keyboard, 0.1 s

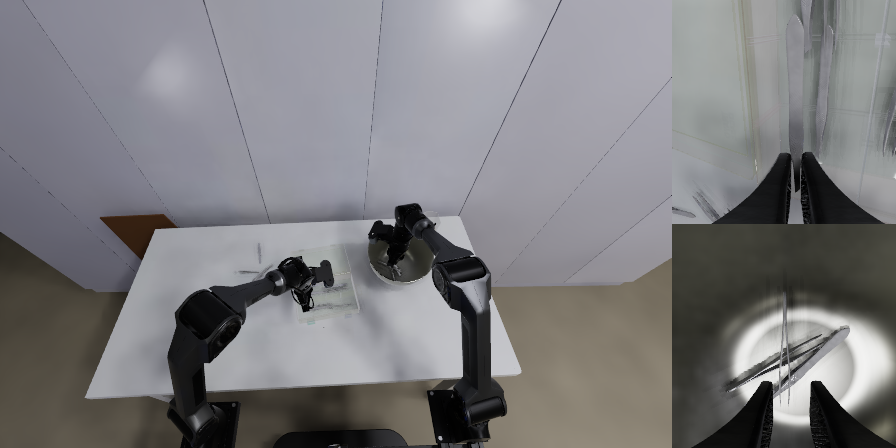R 183 850 531, -4 100 -2, 45 3 89, 20. L -114 853 429, -8 94 32, 17 33 -93, 5. Camera 913, -1 78 62, 100 1 0

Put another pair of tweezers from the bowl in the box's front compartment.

R> a1 f3 L> f3 x5
